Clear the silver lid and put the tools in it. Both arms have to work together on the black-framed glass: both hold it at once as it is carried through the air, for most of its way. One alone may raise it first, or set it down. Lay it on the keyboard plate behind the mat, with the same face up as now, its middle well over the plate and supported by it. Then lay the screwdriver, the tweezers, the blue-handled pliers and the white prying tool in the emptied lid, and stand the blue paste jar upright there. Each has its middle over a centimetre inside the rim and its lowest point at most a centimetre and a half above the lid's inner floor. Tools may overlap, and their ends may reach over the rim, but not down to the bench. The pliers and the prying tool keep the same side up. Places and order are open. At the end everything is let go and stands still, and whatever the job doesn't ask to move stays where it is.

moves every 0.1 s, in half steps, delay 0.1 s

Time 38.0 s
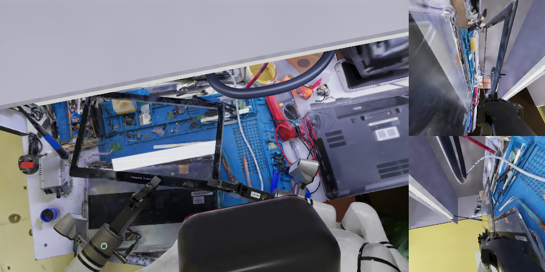C581 R498684256404503529500599488004e589642200 L471684258562511578501401513004e431633164

R501498537500506500497 L500498531
R501500537500506498497 L503498529
R500498531 L502498525
R502498531 L502498525502498500497
R502500535500506500497 L503498529
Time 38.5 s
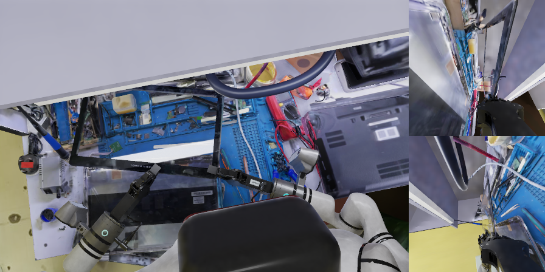C581 R497684263405504531500599488004e591643204 L471684265561510579500401512004e430635167

R503500537500506500497 L502500531
R501500537500506500497 L502500531
R501498537500506498497 L502498531
R501498537500506498497 L502498531502498498497
R501498537500506500497 L502498531
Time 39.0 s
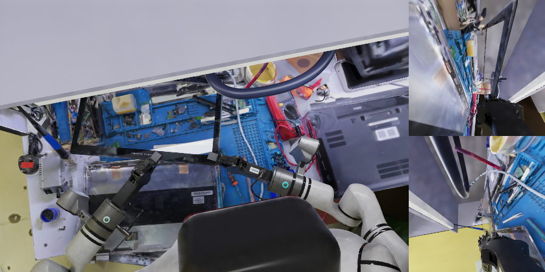C581 R498684270406504534500599489004e590644207 L471684272560510580500401512004e429638170

R502500531e509502518 L504500525
R502500531500506500497e509502518 L504500525
R504500533 L505500527
R504500535500506498497 L504500531
R504500535500506498497 L504500531
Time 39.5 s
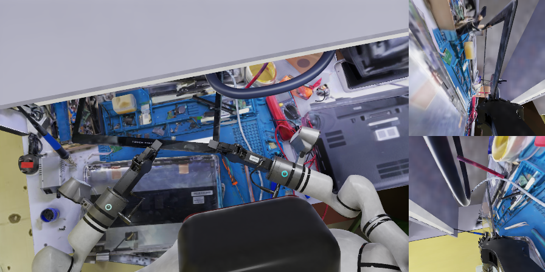C581 R498684277407505537501599489004e592645211 L471684279559509580499401511004e429640175

R504500535500506500497 L505500529
R503500537500506500497 L502500531500498500497
R503500537498506500497 L504500531
R502498531500506500497 L504500525
R503500529500506500497 L504500525
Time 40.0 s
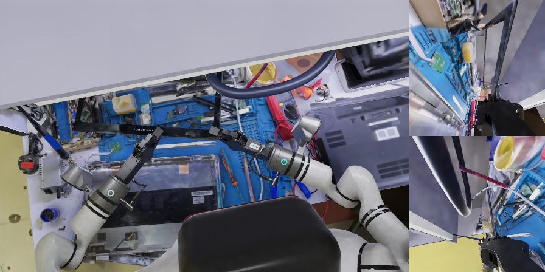C581 R499684285409505540501599489004e591646215 L472684286559509581499401512004e428643179

R504502533500506498497 L505502527
R504500535500506498497 L504502531
R504500535500508500497 L504502531502498498497
R504500535500508500497 L506502532
R504500535500506500497e506500521 L506500532
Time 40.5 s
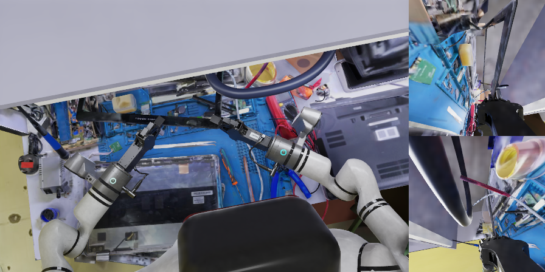C581 R500684292411506544502599490004e590647217 L472684292558508581498401511004e428645185

R504498533500506500497e508500522 L505500529
R503500527 L505502525
R503500527498506500497 L506502523
R503500527 L506500521
R504500525500504500497 L506500521
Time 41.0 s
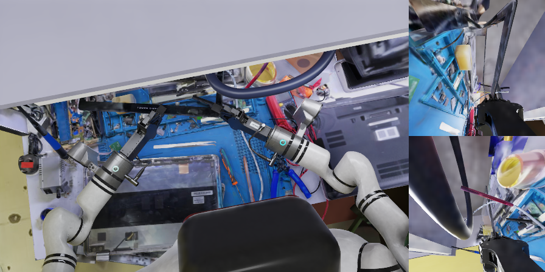C581 R500685298412507547502599489004e591647221 L473685299558508581498401511004e428646190

R504500523500504500497 L505502519
R504500521500506500497 L505502517
R503500519 L505502515
R503500517 L506502513
R503500517500504500497 L504502513
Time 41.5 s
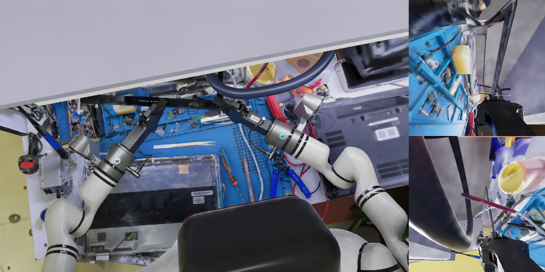C581 R501685303413507549502599489004e590648223 L474685303558508581498401511004e428647194

R503500517 L504500513
R501500514 L504500511
R502498513500504500497 L504500509
R504498513 L504502509e490498512
R504500513e507498507 L504502509e490498512
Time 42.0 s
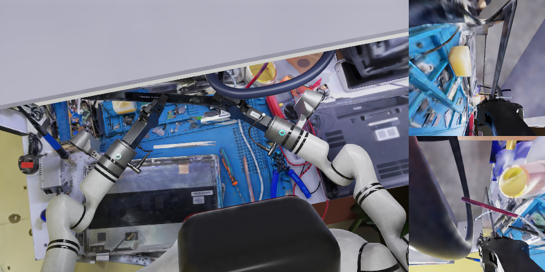C581 R501685305414508551503599490004e590648224 L474685305558507581498401511004e428648196

R500500510e508498510 L503502507
R501500508500504500497 L503502507
R502500509 L503502507500500500497
R502500511 L503502507
R502498511 L505500507
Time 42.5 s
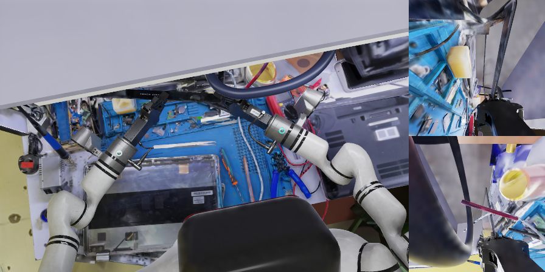C581 R502685307415508552503599490004e590648225 L474686307558508581498401511004e427647198

R502498511 L505500507
R502498511 L504500509
R502498511498504500497 L504500509
R502498511 L503500507
R501500506e505498507 L504502503
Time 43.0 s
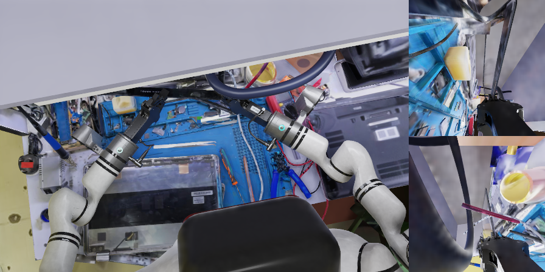C581 R502685309416508553503599490004e590648226 L474686308557507582497401511004e427648199

R501500504 Le493498507
R501500504 L504500501e493498507
R502500502
hold
hold
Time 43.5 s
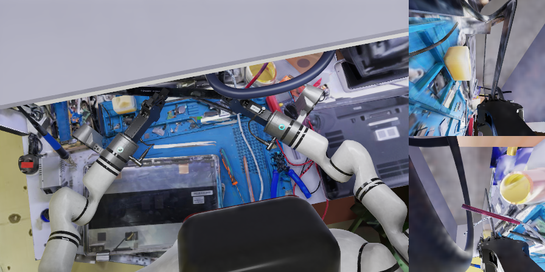C581 R502685309416508553503599489004e591647227 L474686309557507582497401511004e427647200

R502500502500500500521
R500500502500500500521
R500498502500502502517
R500498500500502502505
hold
hold
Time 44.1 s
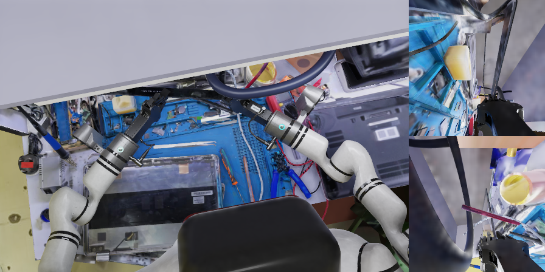C581 R502685309416508554503599490023e591647227 L475686309558507581498401511004e426647200

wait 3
R509498494
R519496487
R525498484
R521500486
R521500486
